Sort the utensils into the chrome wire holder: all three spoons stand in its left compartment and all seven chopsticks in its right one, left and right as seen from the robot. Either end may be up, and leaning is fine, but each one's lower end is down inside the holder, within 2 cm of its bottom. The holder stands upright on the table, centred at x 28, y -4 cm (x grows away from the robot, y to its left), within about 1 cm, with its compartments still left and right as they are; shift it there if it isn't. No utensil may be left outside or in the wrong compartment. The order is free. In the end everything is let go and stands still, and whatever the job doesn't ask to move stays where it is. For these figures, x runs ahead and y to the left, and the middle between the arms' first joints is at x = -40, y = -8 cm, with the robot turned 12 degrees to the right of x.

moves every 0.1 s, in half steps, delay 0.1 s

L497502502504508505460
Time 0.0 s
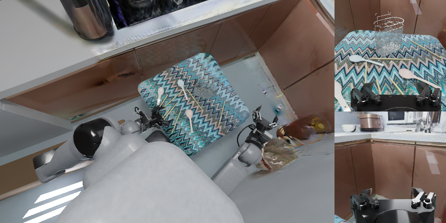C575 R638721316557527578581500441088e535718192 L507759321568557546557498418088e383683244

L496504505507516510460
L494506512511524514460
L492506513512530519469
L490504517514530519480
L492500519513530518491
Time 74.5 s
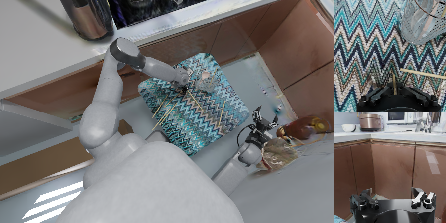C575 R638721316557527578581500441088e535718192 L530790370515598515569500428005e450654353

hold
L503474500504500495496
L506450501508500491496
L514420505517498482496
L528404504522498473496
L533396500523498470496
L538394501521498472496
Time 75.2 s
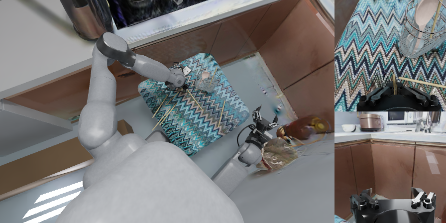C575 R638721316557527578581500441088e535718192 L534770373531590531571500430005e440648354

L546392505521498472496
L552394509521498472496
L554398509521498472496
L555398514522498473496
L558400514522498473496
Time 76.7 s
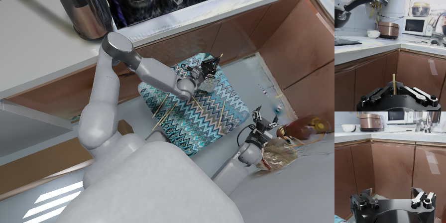C575 R638721316557527578581500441088e535718192 L578703386569508572572488432005e448651354

L516502511508496491496e508550487
L508502511506496491496
L512498509507498490496
L509500506505498494496
L502500506e494526492
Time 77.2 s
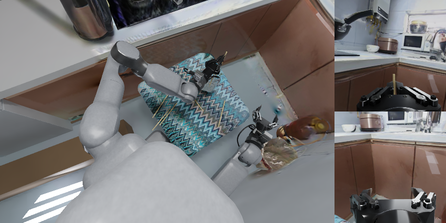C575 R638721316557527578581500441088e535718192 L581703387568498573572487432005e453660352

Le488520494
L496502505
hold
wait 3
L500514500
L500528497
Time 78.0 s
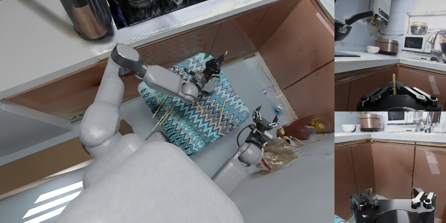C575 R638721316557527578581500441088e535718192 L581704388568497573573487432005e452664350

L502552493
L501570492e500562473
L500580493e495574466
L494558499
L498552497
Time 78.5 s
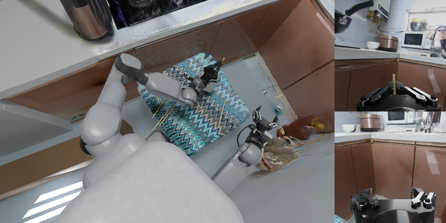C575 R638721316557527578581500441088e535718192 L581719386568498573573487432005e453675345

L502558496
L501574492e500562460
L499554496e490558463
L493548500
L497538500
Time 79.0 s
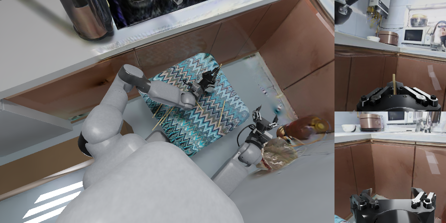C575 R638721316557527578581500441088e535718192 L582731386568498573572487432005e454685338

L499536496
L500530497e492538469
L500526497e486542465
L494526502
L497518500
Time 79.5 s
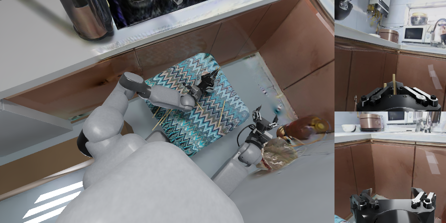C575 R638721316557527578581500441088e535718192 L582739385568498573572487432005e454692333

L500514497
L502514496e492526473
L500516497e490532470
L494516502
L497506502
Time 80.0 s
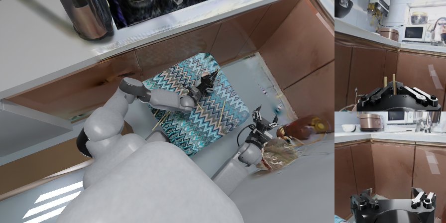C575 R638721316557527578581500441088e535718192 L582742384568498573572487432005e453696329

hold
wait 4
L502500499500500500514
L502500499500500500513
L502500499500500500510
hold
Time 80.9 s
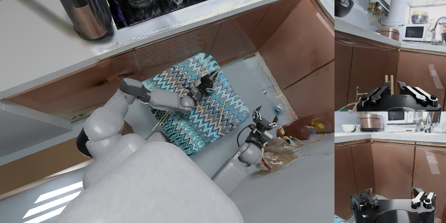C575 R638721316557527578581500441088e535718192 L582742385568498573572487432015e453696328

hold
hold
hold
L486500488493500508500
L474498475486500515500
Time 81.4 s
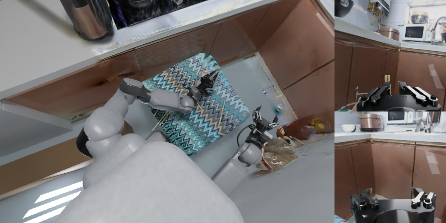C575 R638721316557527578581500441088e535718192 L581743384568501573573488433016e451695329

L458498461482500519500
L453500450478498521500e438482514
L464500459484500515500e455488506
L463502460484500512500
L448514461482498519500
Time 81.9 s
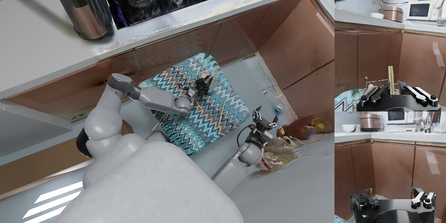C575 R638721316557527578581500441088e535718192 L570744375564524573576491436016e439691333

L452512459482500516500
L453512460484500515500
L446522461483500518500
L443522458480500517500
L443524460480500517500
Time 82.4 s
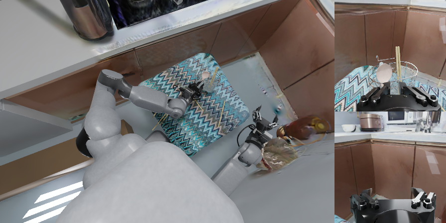C575 R638721316557527578581500441088e535718192 L556750365558546568578494438016e430686335

L444524462482500516500
L444528462482500516500
L466516475490500510500
L466518478490500510500
L452530469484500515500
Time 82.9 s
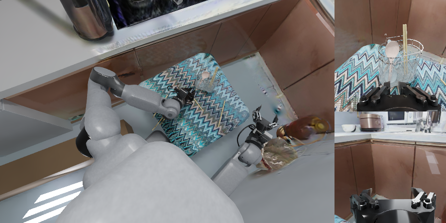C575 R638721316557527578581500441088e535718192 L544756358551562560579495439016e423682336

L440534467482498519500
L466518481488500511500
L468518481487500510500
L452532473482500516500
L448534471482500516500
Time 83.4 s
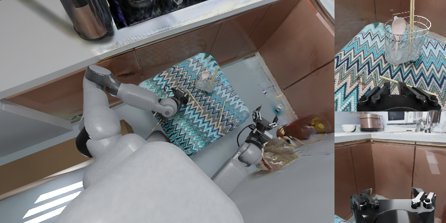C575 R638721316557527578581500441088e535718192 L532764351541576550579497439016e419679336

L451536472480498517500
L451540472479500518500
L461532482484500515500
L468528491484498515500
L476528491484500515500
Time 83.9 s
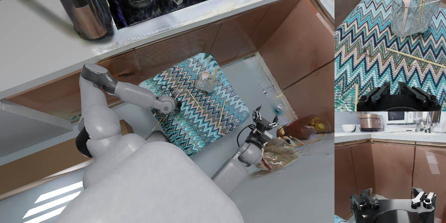C575 R638721316557527578581500441088e535718192 L521774343528590535580499440016e417677337

L480522497487500512500
L484520495487498510500
L493510498494498505500
L497510500494500505500
L495512496490500507500
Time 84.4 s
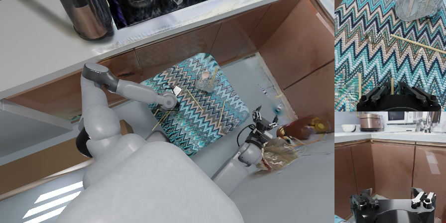C575 R638721316557527578581500441088e535718192 L517778342520594526580500440016e419677337

L497512502490500507500
L496512501492500509500
L496514501492498509500
L497514500490498507500
L497508502495500504500
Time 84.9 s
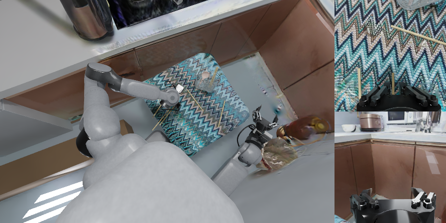C575 R638721316557527578581500441088e535718192 L516782341513598517580500440016e422678338

L501500504e504488509
L500500500e504488509
hold
hold
hold
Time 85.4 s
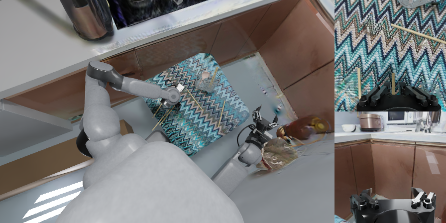C575 R638721316557527578581500441088e535718192 L516782341513598517580500440016e423677339

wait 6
L501512502
L501520502
L500524500
L499520498
L500518500
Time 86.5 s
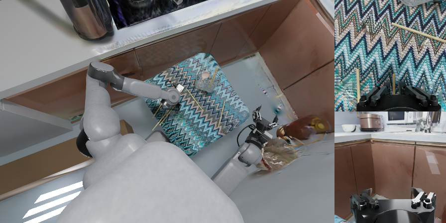C575 R638721316557527578581500441088e535718192 L516785342513598517580500440016e424678339

L500516500
L499518498e509498506
L499518498e510496507
L500510503
hold
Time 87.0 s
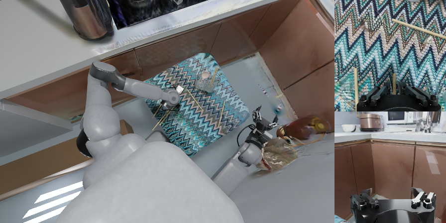C575 R638721316557527578581500441088e535718192 L516789342512598517580500440016e425678339

hold
hold
hold
L502500499500500500483
L502500499500500500483
L500500500500500500492
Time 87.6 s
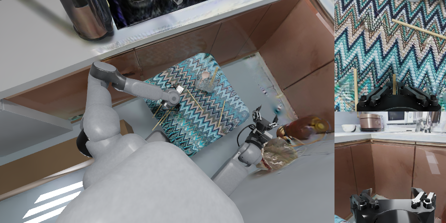C575 R638721316557527578581500441088e535718192 L516789342513598517580500440005e425677340

hold
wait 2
L501472502
L504444502
L521410512505500494496
L532392516510500487496
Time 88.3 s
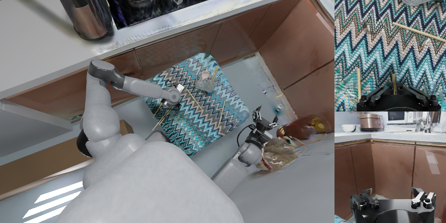C575 R638721316557527578581500441088e535718192 L516780343513597518580501440005e424674341

L545388524519502478496
L553392528525502474496
L557402530525502474496e491472512
L562406533524502475496e501476512
L567412540524502475496
